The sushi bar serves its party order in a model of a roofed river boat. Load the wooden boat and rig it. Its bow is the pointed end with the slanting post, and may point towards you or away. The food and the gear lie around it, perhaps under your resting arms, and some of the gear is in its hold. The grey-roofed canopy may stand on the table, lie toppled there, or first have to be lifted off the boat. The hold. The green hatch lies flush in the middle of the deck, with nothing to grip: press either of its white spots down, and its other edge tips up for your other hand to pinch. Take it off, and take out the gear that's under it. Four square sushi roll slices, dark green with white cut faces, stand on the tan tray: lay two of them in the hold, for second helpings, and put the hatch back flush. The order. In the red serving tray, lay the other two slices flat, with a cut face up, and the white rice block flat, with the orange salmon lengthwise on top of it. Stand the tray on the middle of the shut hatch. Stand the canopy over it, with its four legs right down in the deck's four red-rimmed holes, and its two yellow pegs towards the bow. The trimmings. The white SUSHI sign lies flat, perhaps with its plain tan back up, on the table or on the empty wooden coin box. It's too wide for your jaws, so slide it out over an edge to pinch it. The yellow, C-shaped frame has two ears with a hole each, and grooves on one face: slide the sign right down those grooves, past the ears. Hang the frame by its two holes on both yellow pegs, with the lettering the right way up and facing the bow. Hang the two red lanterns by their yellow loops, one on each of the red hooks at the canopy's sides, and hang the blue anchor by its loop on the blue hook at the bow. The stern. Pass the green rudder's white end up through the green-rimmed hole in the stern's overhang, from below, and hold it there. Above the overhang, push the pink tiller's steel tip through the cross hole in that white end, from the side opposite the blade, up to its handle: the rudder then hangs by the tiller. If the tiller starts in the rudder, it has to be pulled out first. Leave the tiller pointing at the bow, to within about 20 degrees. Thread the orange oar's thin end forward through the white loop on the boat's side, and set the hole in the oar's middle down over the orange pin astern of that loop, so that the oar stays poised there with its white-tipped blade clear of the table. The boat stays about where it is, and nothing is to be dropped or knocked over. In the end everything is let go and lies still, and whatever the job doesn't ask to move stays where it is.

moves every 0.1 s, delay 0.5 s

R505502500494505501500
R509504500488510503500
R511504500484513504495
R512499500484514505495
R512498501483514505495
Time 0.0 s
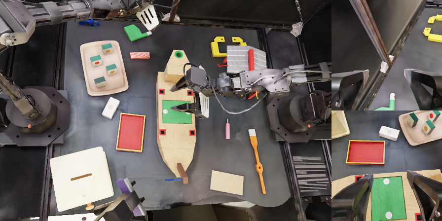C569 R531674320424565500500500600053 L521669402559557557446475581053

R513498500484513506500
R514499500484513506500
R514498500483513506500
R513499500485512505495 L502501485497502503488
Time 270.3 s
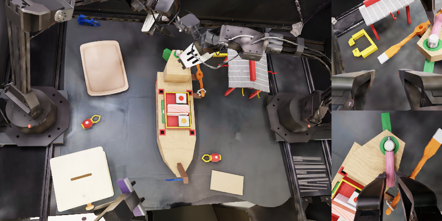C569 R547683359481596522580502560012 L541681391583554484537469587035

R494501501501523499490 L490494527508479500500
R494502501501523499490 L485497526508479501500
R497502501501515499490 L479501525506479504500
R500502502501507499490 L476503523505479505500
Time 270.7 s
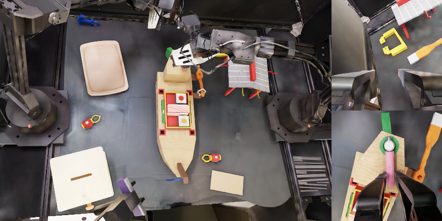C569 R545683358488596526594502535012 L543675402588547511513453588034

R502501502 L471507522504479508500
R502502503 L468510520503479510500
R502502502500501499514 L466514517502481512500
R502501502501501499514 L464516514501482513500
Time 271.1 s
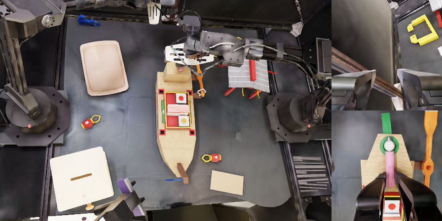C569 R542683357496596528600502508012 L538672413581543539491444582031

R503501501501501499511 L477512506500489510500
R503490499 L476513503499489511495
R504482497 L472516502497488512495
R504482498 L478513501498491510500
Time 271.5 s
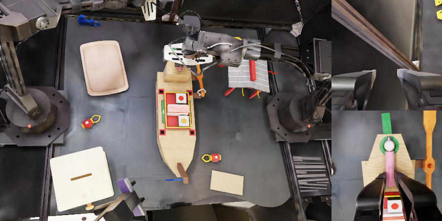C569 R542683357497596528600501505013 L526674422564548561476438575031

R503478496 L475515500497491512500
R501472494 L469517500497490514500
R501475494 L477515499497492511500
R501480496 L476516497496493513500
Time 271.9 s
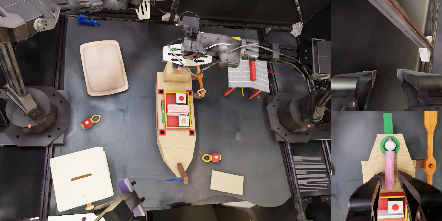C569 R542683357498596528600500505024 L515677426545555570472434570028

R501484498501500503500 L471518496495492517500
R501484500501500503500 L465521494493491520500
R501487499 L466522492491492520500
R501490498 L469522491490493520500
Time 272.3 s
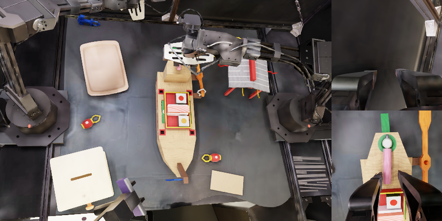C569 R542680356500596528600499504024 L505681426528563573472433568027

R501490499 L470521492489494521500
R502491499 L471520492488495521500
R501491499 L472519492487496520500
R501490499 L474517492487497520500
